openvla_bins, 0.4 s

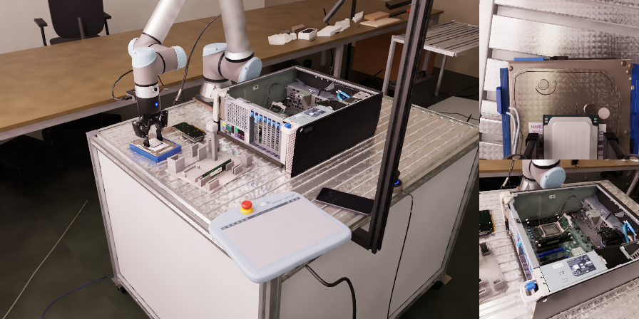R -302 -67 1531, 1 86 50, 65 -39 66, 55. Camera 746, 0 -87 -50

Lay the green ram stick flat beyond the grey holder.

136 101 105 127 101 112 162
